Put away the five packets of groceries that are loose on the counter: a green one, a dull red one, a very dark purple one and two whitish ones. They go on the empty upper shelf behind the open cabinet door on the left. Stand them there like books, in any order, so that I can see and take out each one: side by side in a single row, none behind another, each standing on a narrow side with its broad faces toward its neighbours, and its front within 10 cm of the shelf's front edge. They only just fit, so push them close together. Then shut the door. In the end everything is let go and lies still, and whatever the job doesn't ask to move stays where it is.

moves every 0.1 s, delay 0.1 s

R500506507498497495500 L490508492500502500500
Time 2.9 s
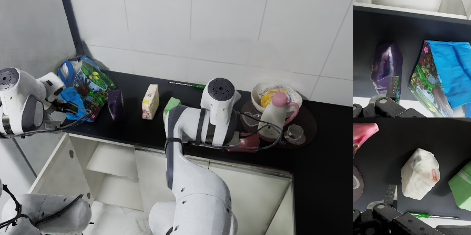C545 R526695432501588548400500504088e502650284 L393690442504586552400502506088e393653289

R500512514497494489500 L479516485499505500500
R500514518497494489500 L476518482500505500500
R501512517497494489500 L478516483500505500500
R502511515497493488500 L478518483499505501500
R500511516497494489500 L477518484499505501500
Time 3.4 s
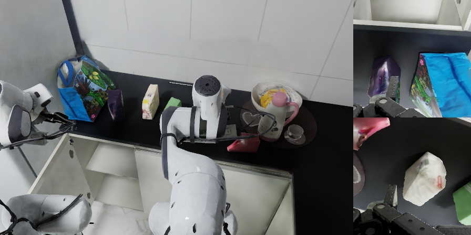C545 R527701438512589544402517493088e501643291 L384697435508586550401501513088e392660284

R501513517497494489500 L478517483500505501500
R503512517497494488500 L477517482499505501500
R501511516497494489500 L477517483499504500500
R501512516497494489500 L477517484500505500500
R502512517497494488500 L478518483500506501500
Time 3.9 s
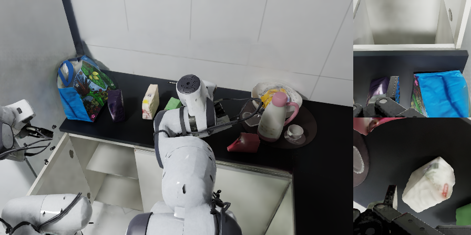C545 R527707445524588541408534481088e500636301 L373705427511587548402501521088e394666280

R501512516497494489500 L478517483500505500500
R501512517497494489500 L478517483499504500500
R502511517497494488500 L477518483499505501500
R501512516497495489500 L478517484499505501500e498508496
R501513517497494489500 L477517484499505500500e497508497
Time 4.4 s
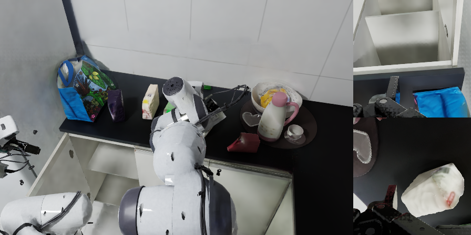C545 R527714454538584539421551466088e496630314 L361715418515587546405500530088e397670277

R501511517497493488500 L477518483499505500500
R500512516498494489500 L477516484500505500500
R501514519497493488500 L477517483499505501500
R502515523497492485500 L476518483499505501500
R500512517498495490500 L483513489499503500500
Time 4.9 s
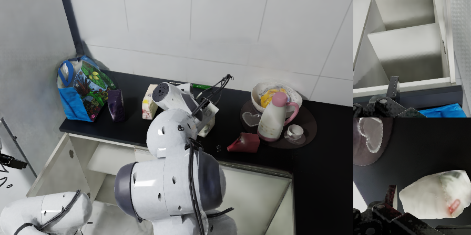C545 R527720461549578539437562454088e493627326 L350722410518588544408500538088e397673276

R499515519500495490500 L494505496
R501516523500493487500
R499518520500495490500 Le496505498
R500516518506501499500 Le496506498
R499510515513503502500
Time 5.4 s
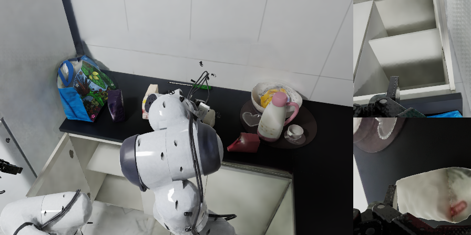C545 R528729472559568543455572448088e494625344 L346726408519588543409500540088e396672276

R496513509510501502500
R499508503508504507500
R499499500511507511500
R497500496513507513500
R498502494513507513500
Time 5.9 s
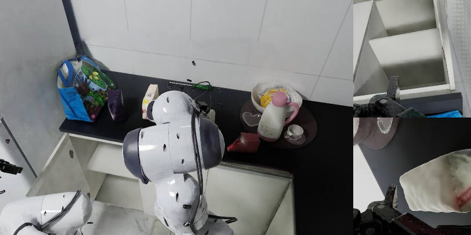C545 R526733474556565551442575468088e495625347 L346726408520588543409501541088e395674276

R499500496513507513500
R498500496513507513500 Le496507498
R498501495513507513500 Le495507497
R499501496512507513500
R498500496512507513500
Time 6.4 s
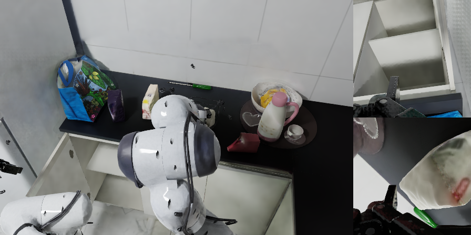C545 R525733472548565560422562494088e492625344 L346726408520588543409501541088e394675276

R498500496513507513500
R499500495513507513500
R498500495513507513500
R497500496513507513500
R497500496513507513500
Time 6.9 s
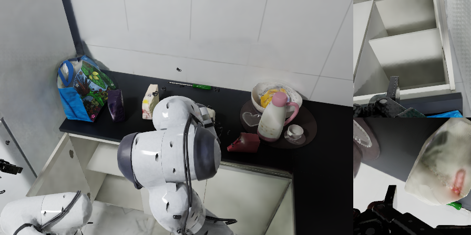C545 R524734471542561567411543516088e492625343 L346726408520588543409501541088e394675275

R498500496513508513500 Le496506498
R499500496513508513500 Le496507498
R498501496513507513500
R498501496513507513500
R498500497510506510500
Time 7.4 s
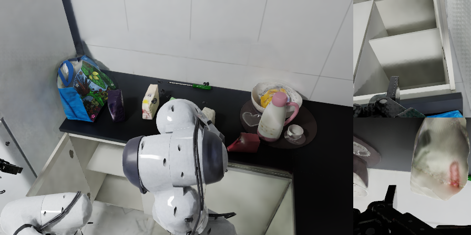C545 R523734468538553576408510538088e496625340 L346726408520588543409501541088e393677275

R498499497508504508500
R499499498504502504500
hold
hold
hold
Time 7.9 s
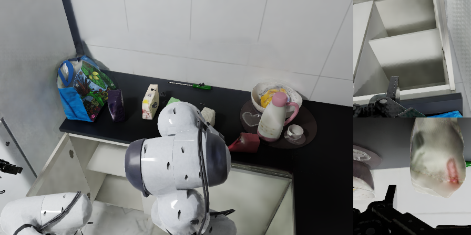C545 R523734468537550578410498544088e497624339 L346726408520588543409501540088e393677275

hold
R505506511
R509511521
R508512519
R507510515
R505505512
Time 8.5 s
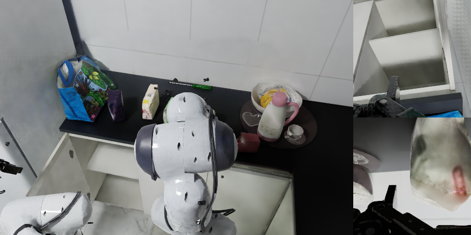C545 R526738474537550578410499544088e502624348 L346726408520588543409501541088e393677275

R506509514
R505510512
R504506509
R503503507
R503504507
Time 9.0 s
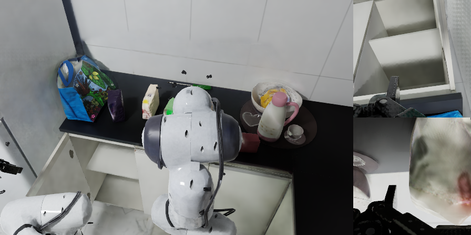C545 R528740479537550578410499544088e505624355 L346726408520588543409501541088e393677275

R504505506
R503504506
R503504506
R502504505
R502502502
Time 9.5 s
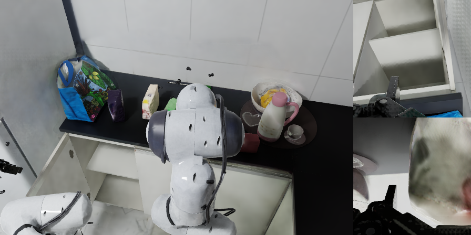C545 R529742482537550578410499544088e507625359 L346726408520588543409501541088e393677275

hold
hold
hold
R500500500500499500460
R500500500500500500460
R500500500500500500460
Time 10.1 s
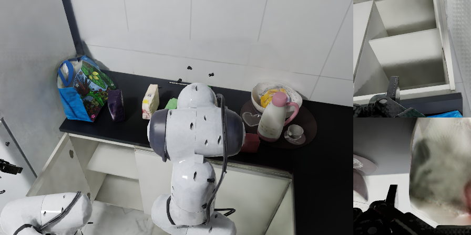C545 R529743482537550578410499543086e508625360 L346726408520588543409501541088e393677275

R500500500500500500460
R500500501500500500460
R500501501500500500460
R500501501500500500460
R500501501500500500460
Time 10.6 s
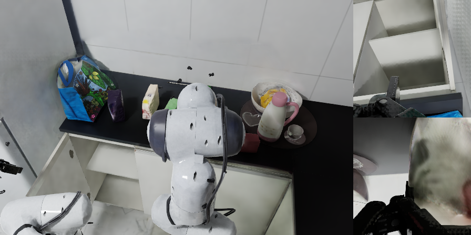C545 R529743482537550578410499544057e507625358 L346726408520588543409501541088e393677275

R491486489497496501460
R482470477495493501490
R476468469495492502490
R479477471497493501490
R479494473495493501490
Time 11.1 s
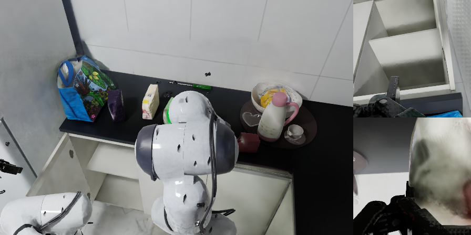C545 R522734473529556578406499535057e502624345 L346726408520588543409501541088e393677275

R487494483497495501490e502501479
R486486482498495501490e501502472
R481489476496493501490
R478488471495492502490
R486487481498495501490
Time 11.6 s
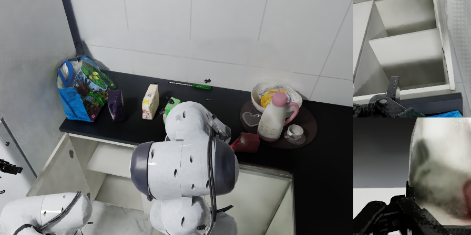C545 R512732461517563575403500523056e500625334 L346726408520588543409501541088e393677275

R485491482497495501490
R481494479496494501490
R475490473496492501490
R485489482499495500490
R483496483498495501490
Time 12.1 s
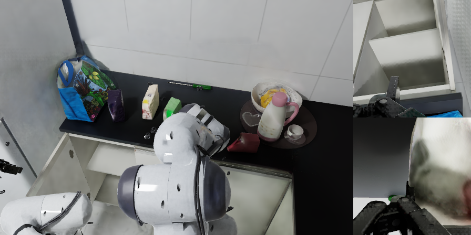C545 R502729449507569572401499511056e495628322 L346726408520588543409501541088e393677275

R477500483496494501490
R469499478496492502490
R480495486499496501490
R481502489499496501490e497505489
R475509489498495501490
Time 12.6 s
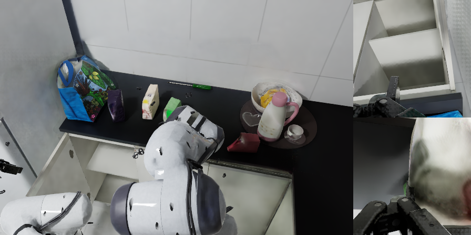C545 R491730441499573568400497501056e492630316 L346726408520588543409501541088e393677275

R467511487498494501490
R477505493500496501490
R479508498501497501490
R477514499500496501490
R469521497500495501490
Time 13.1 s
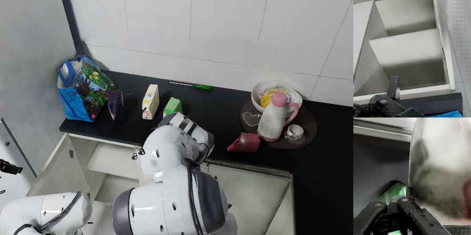C545 R478736436492576565400496492056e494630316 L346726408520588543409501541088e393677275

R478512500
R482512503501499500490
R480517505501498500490
R472525507502497501490e516489540
R479517506
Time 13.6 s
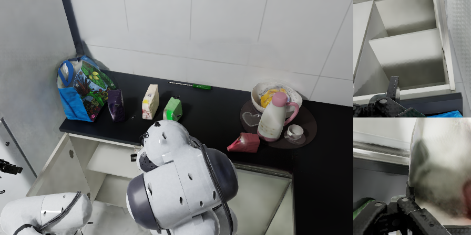C545 R466747435488576564401496487056e500626326 L346726408520588543409501541088e393677275

R483513508
R481515508502499500490
R474525509502498500490e500498544
R479519507e500499535
R483514509502499501490
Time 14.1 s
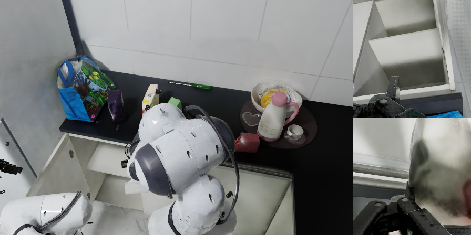C545 R455759438486575565401496484056e501624345 L346726408520588543409501541088e393677275

R482516509503499501490
R474524509503498501490
R480519507
R482514508501499500490
R480515509502498500490
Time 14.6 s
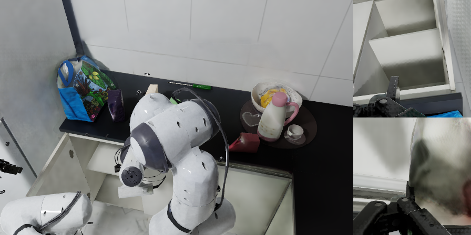C545 R447769441485573566402495482056e497626361 L346726408520588543409501541088e393677275

R474525509502498501490
R481520507
R482515508502499501490
R479514508503498500490
R473524509503498500490
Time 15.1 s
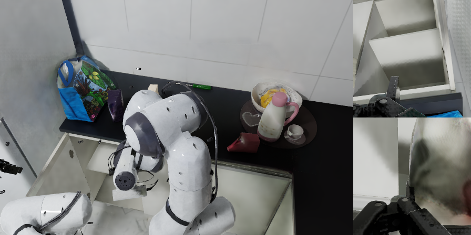C545 R437779445483572567402496479056e491632376 L346726408520588543409501541088e393677275

R481520507
R484516509502500501490e497516526
R481515509503499501490e499518526
R476525510503499501490
R482520508
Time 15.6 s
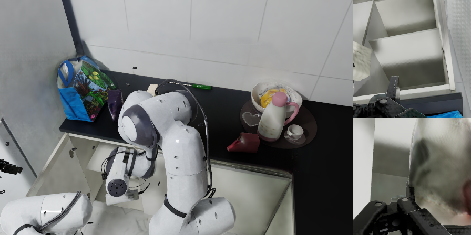C545 R427792448482570569403496478056e486642390 L346726408520588543409501541088e393677275

R482515509503500500490
R482515510504501500490e497523522
R478526511504501500490e495534530
R484522508
R487517512503502500490
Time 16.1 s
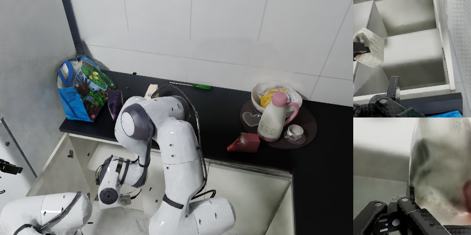C545 R418803451482567572402497478056e482655403 L346726408520588543409501541088e393677275

R483515512505503501490
R480526512506503501490e490539520
R486523508503502500490e498533519
R490518513504504500490
R489517517505505501490
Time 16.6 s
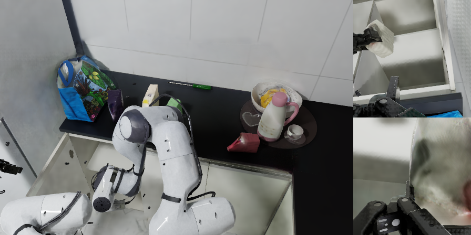C545 R412817457486563576401498483057e477673412 L346726408520588543409501541088e393677275

R482526514507506501490
R487523508505505500490e490535508
R491514512505505500490e497530507
R493509513504504500490
R492513512504504500490
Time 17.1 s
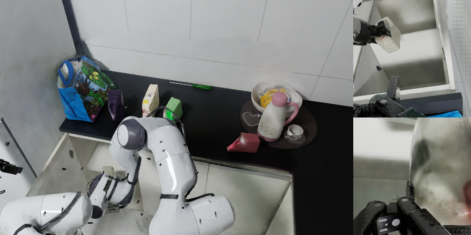C545 R407828462493557582400499492057e473689415 L346726408520588543409501541088e393677275

R490513507504503501490
R492507507504503501490e497519501
R495504507503502500490e503515503
R497503506
R496502505502501500490
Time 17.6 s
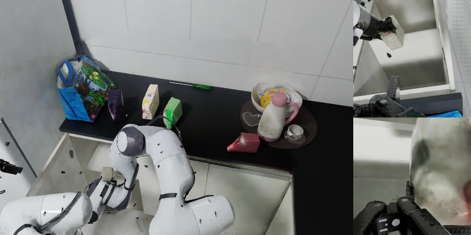C545 R404835465497553585400499497057e471700416 L346726408520588543409501541088e393677275

R495498504
R495499504502501501490
R497501504502502500490e504511502
R497502506502502500490e504513503
R496500504
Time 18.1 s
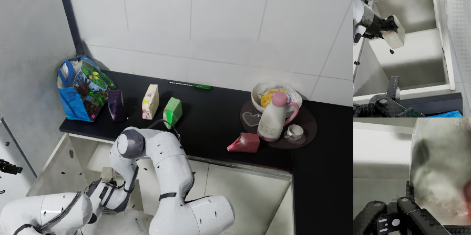C545 R404837467499551586400499499057e471704416 L346726408520588543409501541088e393677275

R497497502
R498493502
R498494502
R498495502
R498495502
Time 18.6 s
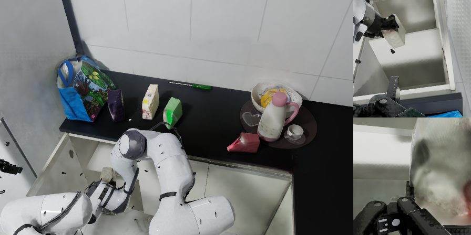C545 R403838467500551586400499500057e472706417 L346726408520588543409501541088e393677275

R499496501
R499498500
hold
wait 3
R496498513503500500490
R491497527506500500490
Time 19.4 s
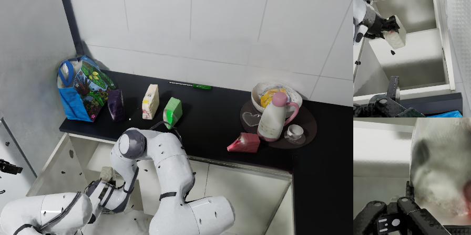C545 R403837468499550587400499500057e472706417 L346726408520588543409501541088e393677275

R491499535505500500490
R495504532
R498504532
R499502534
R498504533
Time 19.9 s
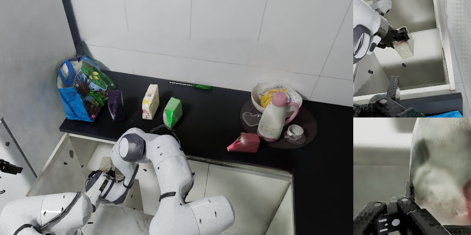C545 R400836484500545589400499500057e471710416 L346726408520588543409501541088e393677275

R498505531e494511496
R498504532e492511494
R498503533
R497503532
R500506531
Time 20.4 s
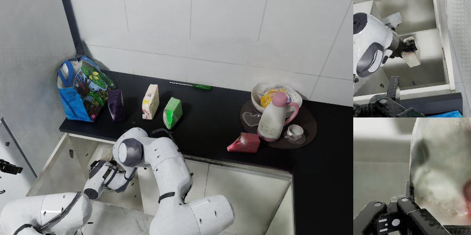C545 R399836500499545589400499500057e470714415 L346726408520588543409501541088e393677275

R500504520
R498502517e493510494
R498502515e491510493
R498502519
R499503514
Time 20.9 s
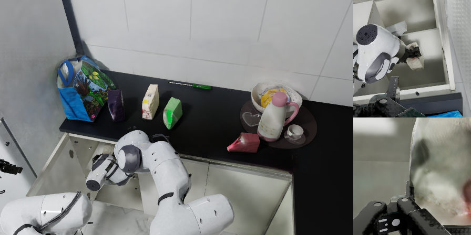C545 R399837512499545589400499500057e469721414 L346726408520588543409501541088e393677275

R502507509
R500507507
R499506507
R499506506e493513491
R499506506e492513491
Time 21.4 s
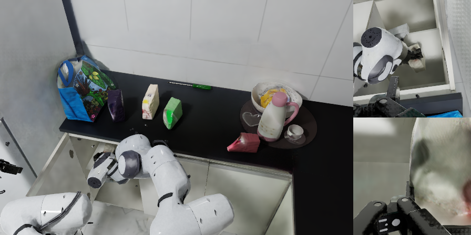C545 R400839516499545589400499500057e469727412 L346726408520588543409501541088e393677275

R498503504
R499505502
R503506501
R502505501
R501504499
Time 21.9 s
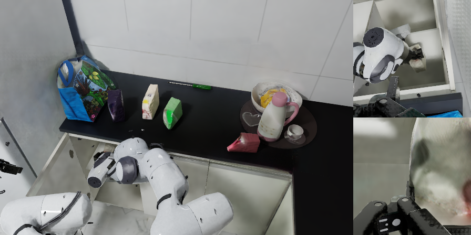C545 R399840518500545589400499500056e467730409 L346726408520588543409501541088e393677275

R501504499
R501504499
R501504499
R501504498
R501504498
R501504498
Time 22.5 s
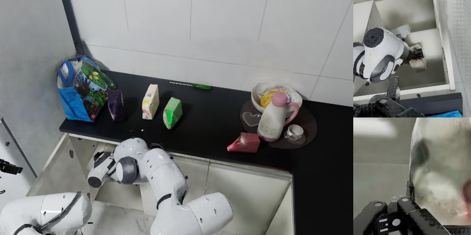C545 R399840518499545589400499500056e467731409 L346726408520588543409501541088e393677275

R501504498
R501504498
R501504498
R501504498
R501504498
R501503498500500500532
R501503498500500500532
R501503497500500500532
R500500497500501500524
R499492485501500500515
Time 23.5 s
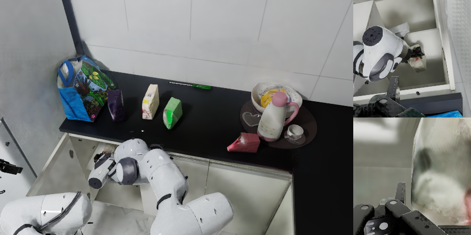C545 R400842517499546589400499500077e467730409 L346726408520588543409501541088e393677275

R499488470500500500506
R502490475e489464503
R503488479e488468500
R502488475
R502487468
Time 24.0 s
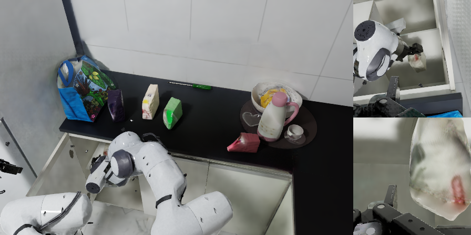C545 R399838508499545589400499500088e464719411 L346726408520588543409501541088e393677275

R504472468500502498500
R506461467498502497500
R506450462497502496500
R508448462497502496500
R510451465498502496500
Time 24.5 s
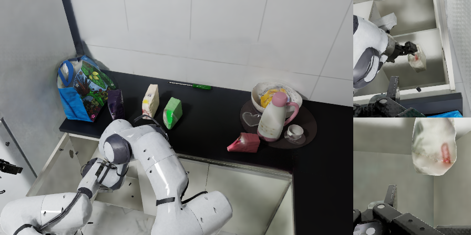C545 R400821489502548588400503501088e462692409 L346726408520588543409501541088e393677275

R510452466498502497500
R513449469498502498500
R516447473498502498500
R522446477
R524447480499502499500
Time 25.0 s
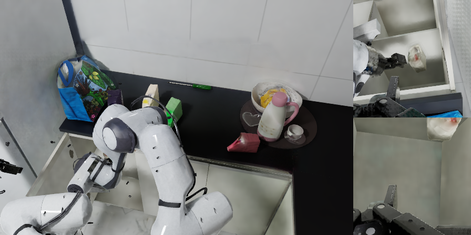C545 R405795474507551586400507504088e467665401 L346726408520588543409501541088e393677275

R526447484499502500500
R527448487500503501500
R531449491500503502500
R533450493500502502500
R534450498500502502500
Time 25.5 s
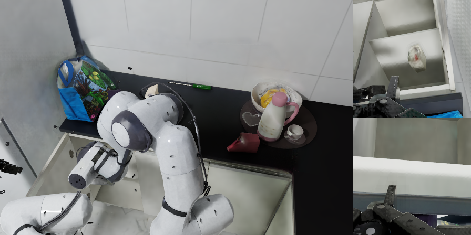C545 R418768468509551586400504508088e480642386 L346726408520588543409501541088e393677275

R535451500500503502500
R535454505500504502500
R536455509499504502500
R536463517498504502500
R534469521497505501500
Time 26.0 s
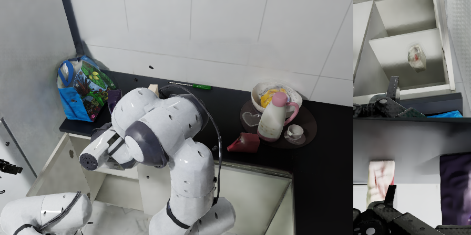C545 R434746471512551585401500514088e492629367 L346726408520588543409501541088e393677275

R528481524497505501500
R521487525497504501500
R517491521497503500500
R517494524496504500500
R516495526496505500500
